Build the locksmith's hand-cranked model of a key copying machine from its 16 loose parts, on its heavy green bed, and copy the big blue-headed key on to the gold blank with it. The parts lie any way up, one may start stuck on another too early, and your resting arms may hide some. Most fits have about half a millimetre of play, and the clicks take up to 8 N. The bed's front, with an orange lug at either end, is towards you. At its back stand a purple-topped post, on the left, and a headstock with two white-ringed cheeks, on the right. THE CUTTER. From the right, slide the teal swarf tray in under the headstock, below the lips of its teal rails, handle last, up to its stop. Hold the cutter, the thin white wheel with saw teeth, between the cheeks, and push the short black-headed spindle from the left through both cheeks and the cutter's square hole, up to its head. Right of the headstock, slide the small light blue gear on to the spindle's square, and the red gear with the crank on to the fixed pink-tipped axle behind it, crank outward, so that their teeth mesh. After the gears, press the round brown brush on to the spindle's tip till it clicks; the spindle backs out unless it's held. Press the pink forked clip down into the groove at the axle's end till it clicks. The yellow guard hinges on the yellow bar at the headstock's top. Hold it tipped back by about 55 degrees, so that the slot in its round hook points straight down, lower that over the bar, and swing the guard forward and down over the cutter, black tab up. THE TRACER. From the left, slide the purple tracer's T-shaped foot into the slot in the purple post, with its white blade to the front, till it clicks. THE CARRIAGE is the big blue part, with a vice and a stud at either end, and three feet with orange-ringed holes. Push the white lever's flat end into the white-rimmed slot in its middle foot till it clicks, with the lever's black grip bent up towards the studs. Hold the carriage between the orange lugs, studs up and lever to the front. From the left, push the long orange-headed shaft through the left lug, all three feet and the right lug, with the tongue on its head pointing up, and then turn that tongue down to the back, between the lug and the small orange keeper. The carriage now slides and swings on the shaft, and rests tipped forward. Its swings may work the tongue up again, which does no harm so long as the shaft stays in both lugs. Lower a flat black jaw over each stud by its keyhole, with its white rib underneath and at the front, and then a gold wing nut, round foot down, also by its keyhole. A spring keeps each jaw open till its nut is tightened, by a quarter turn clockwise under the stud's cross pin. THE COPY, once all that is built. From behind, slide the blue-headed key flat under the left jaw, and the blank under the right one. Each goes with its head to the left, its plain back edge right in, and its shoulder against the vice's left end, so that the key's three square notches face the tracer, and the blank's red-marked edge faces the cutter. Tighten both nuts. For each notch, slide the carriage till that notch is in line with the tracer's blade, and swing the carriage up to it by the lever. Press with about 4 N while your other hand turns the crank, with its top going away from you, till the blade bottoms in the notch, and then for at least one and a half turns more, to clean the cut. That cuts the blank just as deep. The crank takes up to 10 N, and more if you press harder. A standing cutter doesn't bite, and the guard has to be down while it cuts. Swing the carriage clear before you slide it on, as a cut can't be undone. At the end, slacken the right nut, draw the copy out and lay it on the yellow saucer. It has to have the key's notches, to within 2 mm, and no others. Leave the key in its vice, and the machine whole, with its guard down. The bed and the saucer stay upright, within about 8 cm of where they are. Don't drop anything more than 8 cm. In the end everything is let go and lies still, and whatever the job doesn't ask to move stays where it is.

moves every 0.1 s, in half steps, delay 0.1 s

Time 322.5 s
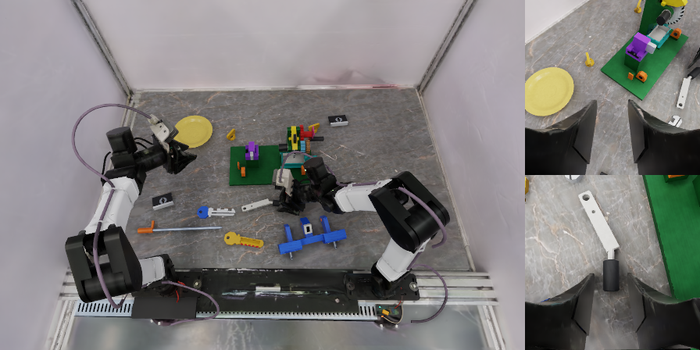C561 R501736356417554514518501598042 L439692379573529562564501424038

hold
R499498502500500500460
R499498502500500500460
R500498500500498500471
